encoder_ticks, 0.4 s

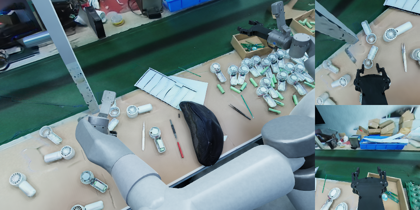R joints -1 9 1 -104 10 28 7, 564 -229 152, 96 14 -26, 13 -99 -3, 70. L joints -45 82 68 -74 -42 24 -38, 418 550 62, 41 -8 -91, -54 -82 -17, 48. Camera -8 545 903, 45 -24 -86, -48 -88 0
2035,2153,2055,868,2166,2362,2124,70,1535,2986,2820,1207,1570,2325,1612,48

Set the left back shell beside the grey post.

2035,2153,2055,868,2166,2362,2124,70,1389,2846,2854,1283,1889,2426,1382,47
